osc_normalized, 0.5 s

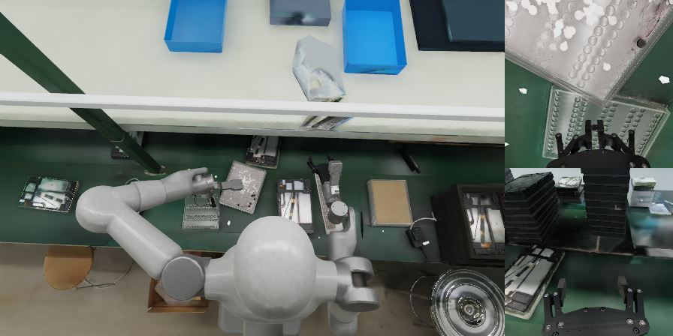R 459 -217 198, 95 15 -29, 16 -99 1, 71. L 299 242 66, 1 0 -100, -95 -30 0, 8. Camera 61 46 1282, 30 2 -95, 4 -100 -1

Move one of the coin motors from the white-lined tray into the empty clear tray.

[0.000, 0.000, 0.000, 0.000, 0.000, 0.000, -1.00, -0.025, 0.167, -0.182, 0.006, 0.003, -0.080, 0.98]
